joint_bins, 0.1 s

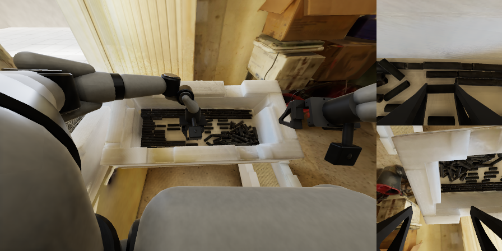R joints 46 77 108 -141 22 -66 -91, 325 -249 136, 56 3 -83, 1 100 5, 89. L joints -69 36 -75 -94 -13 -37 -79, 405 46 -41, -22 1 -98, -7 100 2, 40. Torso joints 320. Base. Camera 62 61 386, 70 0 -72, 1 -100 0

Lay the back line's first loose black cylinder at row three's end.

128 128 128 128 128 128 128 253 128 127 128 130 128 127 128 106 128 128 128 128
